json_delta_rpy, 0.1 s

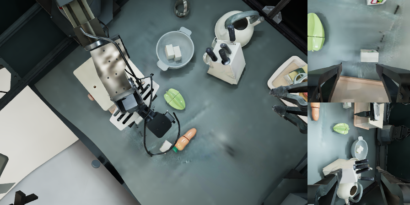R 98 -130 264, -15 75 -64, 1 65 76, 55. L -109 86 65, 0 -16 -99, -100 -7 1, 62. Camera -123 10 713, 9 9 -99, 70 -72 0

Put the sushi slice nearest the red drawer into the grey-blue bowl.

{"right": {"position": {"x": 0.4, "y": 0.3, "z": 0.0}, "rotation": {"roll": -0.1, "pitch": 0.0, "yaw": -0.2}, "grip": 0.88}, "left": {"position": {"x": -3.9, "y": -1.2, "z": -8.8}, "rotation": {"roll": 0.1, "pitch": 0.0, "yaw": -0.2}, "grip": 1.00}}
